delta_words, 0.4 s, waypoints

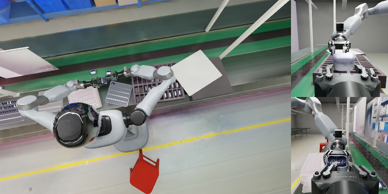R -373 985 427, -97 16 -19, -19 0 98, 27. L -392 1012 408, 98 5 19, 19 0 -98, 58. Camera 1221, 0 97 24, 100 0 0

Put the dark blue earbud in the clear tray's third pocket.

R left 7 down 6 near 1 tipaway 0 close 1 L right 0 close 11
